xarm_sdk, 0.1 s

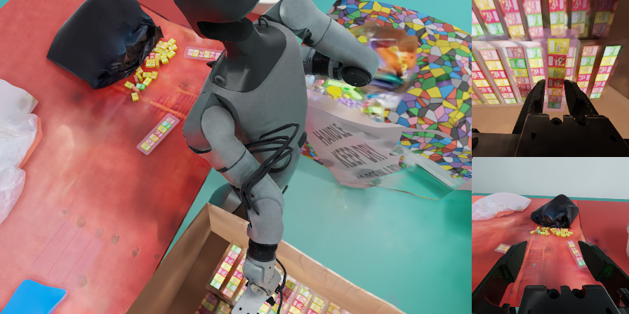R 163 -137 190, 93 17 -31, 17 -98 -3, 82. L -216 273 -35, 4 3 -100, 100 -4 4, 28. Camera -244 418 1047, 23 -35 -91, -84 -54 0
right.set_servo_cartesian([163.3, -136.7, 190.3, -175.0, -71.9, 5.3])
right.set_gripper_position(850)
left.set_servo_cartesian([-216.0, 273.3, -35.2, 177.5, -1.9, 87.6])
left.set_gripper_position(296)

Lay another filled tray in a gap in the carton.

right.set_servo_cartesian([163.3, -136.8, 190.3, -175.0, -71.9, 5.3])
left.set_servo_cartesian([-236.0, 268.1, -34.8, 180.9, -1.7, 88.5])
left.set_gripper_position(165)
